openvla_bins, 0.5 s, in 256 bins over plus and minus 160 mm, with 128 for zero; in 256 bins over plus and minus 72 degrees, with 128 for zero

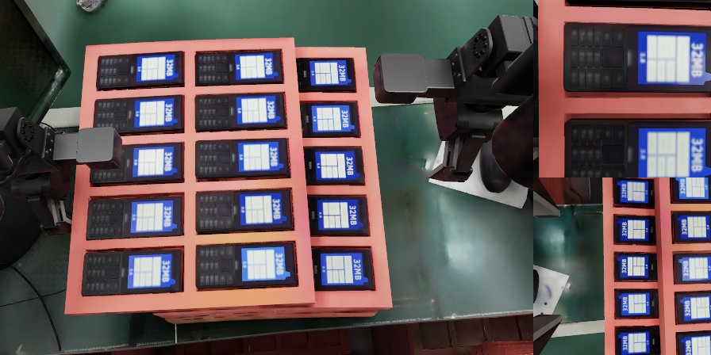R 212 -50 709, -17 33 93, -3 -94 33, 106. L -281 23 807, 17 33 93, 4 94 -34, 106. Camera 914, 0 -34 -94

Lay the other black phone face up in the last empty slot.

155 156 106 128 128 128 255 188 125 116 128 128 128 255
